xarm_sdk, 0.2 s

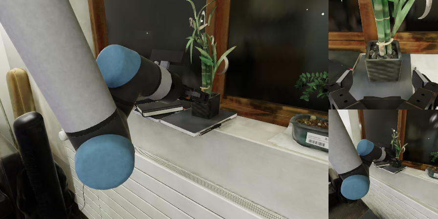R 678 -143 90, 90 5 -43, 4 -100 -1, 84. Camera 189 -481 271, 70 63 -34, 66 -75 -2
arm.set_servo_cartesian([678.1, -142.6, 90.4, -178.2, -64.5, 0.9])
arm.set_gripper_position(844)

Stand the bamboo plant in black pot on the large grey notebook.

arm.set_servo_cartesian([663.3, -146.1, 104.7, -179.6, -65.1, 2.1])
arm.set_gripper_position(845)
